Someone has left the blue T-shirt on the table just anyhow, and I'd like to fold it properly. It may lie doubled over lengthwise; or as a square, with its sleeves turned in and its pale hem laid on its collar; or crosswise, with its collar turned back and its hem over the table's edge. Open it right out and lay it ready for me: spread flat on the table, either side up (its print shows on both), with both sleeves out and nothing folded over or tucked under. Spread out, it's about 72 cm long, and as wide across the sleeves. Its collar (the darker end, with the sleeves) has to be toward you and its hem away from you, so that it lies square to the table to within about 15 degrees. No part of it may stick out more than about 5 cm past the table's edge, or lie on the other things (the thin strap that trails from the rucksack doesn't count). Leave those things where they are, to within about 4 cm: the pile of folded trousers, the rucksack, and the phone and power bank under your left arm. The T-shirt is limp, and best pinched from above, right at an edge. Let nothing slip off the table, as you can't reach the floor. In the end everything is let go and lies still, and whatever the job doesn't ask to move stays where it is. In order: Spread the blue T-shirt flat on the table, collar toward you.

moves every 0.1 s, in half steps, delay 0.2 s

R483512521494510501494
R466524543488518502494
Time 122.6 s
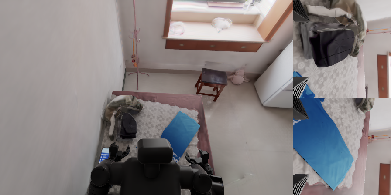C556 R593822342481558579598503521103e578752216 L456819353518556581598499479103e434751222

R455516553493516505495e516532530
R455514555494516503491e525534535
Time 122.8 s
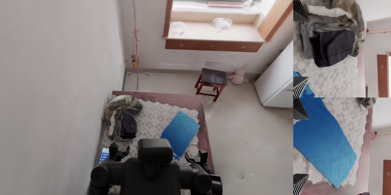C556 R591826345487563577599504513100e577755218 L456819353518556581598499479103e434751222

R454524551488516502493
R452516551491514505495
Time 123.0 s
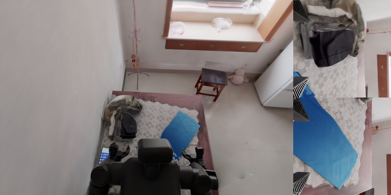C556 R589827349491564576600505507097e578758221 L456819353518556581598499479103e434751222

R455514557493516505492e494550557
R455520557490520503493e493552566
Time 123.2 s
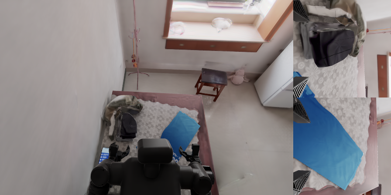C556 R584830353496568573600506501092e578762225 L456819353518556581598499479103e434751222

R457518552492514501495
R455518555492516503491
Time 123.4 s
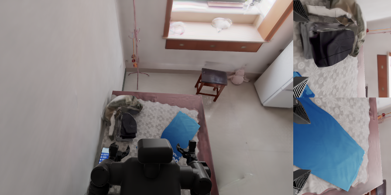C556 R581833358500571570600507493089e576767231 L456819353518556581598499479103e434751222

R455524555490520503493
R455518555493516505495e470538575
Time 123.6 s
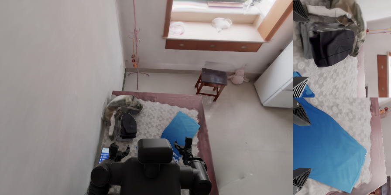C556 R576836363506575566599506485084e572774240 L456819353518556581598499479103e434751222

R457520554491516505492e482532577
R463526554488518502493
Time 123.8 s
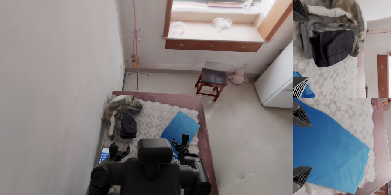C556 R572838367508576564598507479080e568777245 L456819353518556581598499479103e434751222

R457520552490518503495
R459520552490518503492
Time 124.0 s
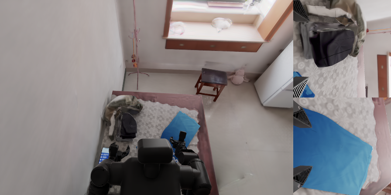C556 R569841371512579560596506472076e566780252 L456819353518556581598499479103e434751222

R457524556490518501493
R461522554490516501495
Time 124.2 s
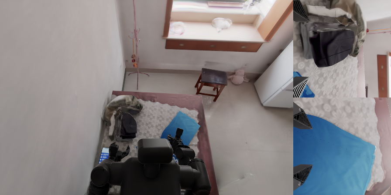C556 R565843376515582555594506465073e565782260 L456819353518556581598499479103e434751222

R459522552490516503492e507504584
R461522552490518503493
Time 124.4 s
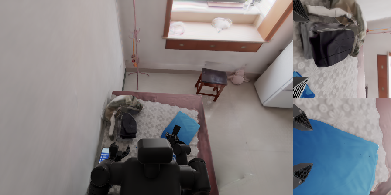C556 R561846381519584551591505458068e565783268 L456819353518556581598499479103e434751222

R466520547490514499495
R474510532494508501500
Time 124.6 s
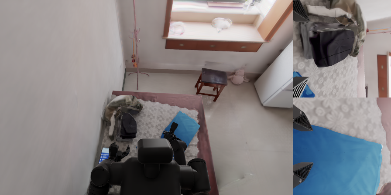C556 R557849386522587545587504450063e565783278 L456819353518556581598499479103e434751222

R480508529496506501493
R483512525496508501493e506494544
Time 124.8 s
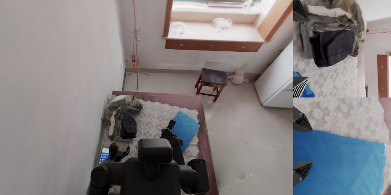C556 R554850390523588542585503447061e564783284 L456819353518556581598499479103e434751222

R481508525496508501495
R489508520496506499500
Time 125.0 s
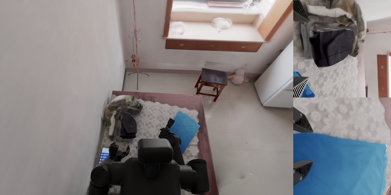C556 R552852391523589540584502445058e564783287 L456819353518556581598499479103e434751222

R486506518496506501500
R490504514
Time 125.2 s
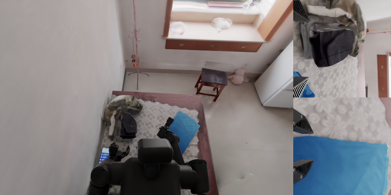C556 R551853393525589537582501443055e564782291 L456819353518556581598499479103e434751222

R492502513498502500500e517494524
R491504511498504500500e520492526
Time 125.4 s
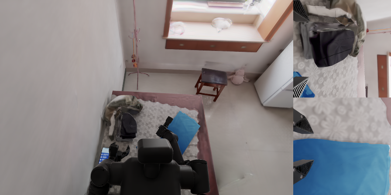C556 R550853395525590536581501441055e564781294 L456819353518556581598499479103e434751222

R500504514
R493504511498502500500
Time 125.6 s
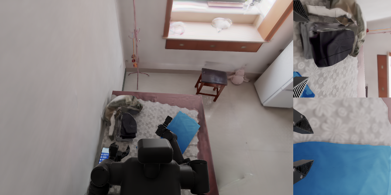C556 R548854396525591534580501440055e565781296 L456819353518556581598499479103e434751222

R497502506
R499498504e509496509
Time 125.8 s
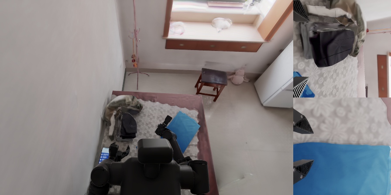C556 R548855397526591534580500439055e565780298 L456819353518556581598499479103e434751222

Re513498506
R504500501
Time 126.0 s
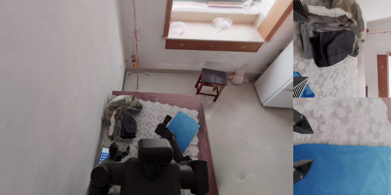C556 R547855397525591533579500439055e565780299 L456819353518556581598499479103e434751222

hold
hold
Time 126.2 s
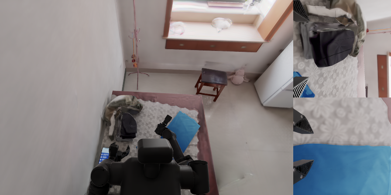C556 R547854397525591533579500439055e567780299 L456819353518556581598499479103e434751222

hold
hold
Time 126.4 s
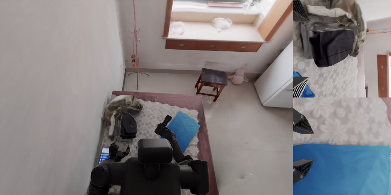C556 R548855397525591533579500439055e567780300 L456819353518556581598499479103e434751222

R504518501
R506534501
R508536497
R504528499500500498500e520494515
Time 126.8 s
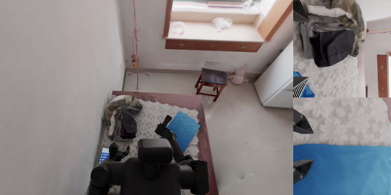C556 R548857398525591534579501439055e567780300 L456819353518556581598499479103e434751222

R502518500e525492517
R508514503
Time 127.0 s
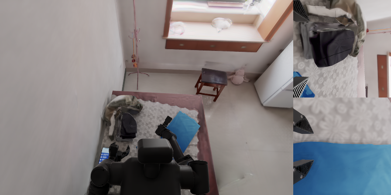C556 R548861397525591533579501438055e568779301 L456819353518556581598499479103e434751222

R502514502
R500514500
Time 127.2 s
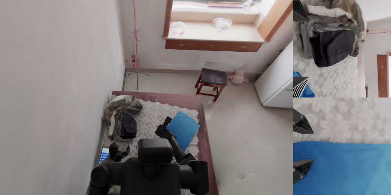C556 R549862397526591533579500439055e569779302 L456819353518556581598499479103e434751222

R496512501e514494514
R496506501502500500460e516494512
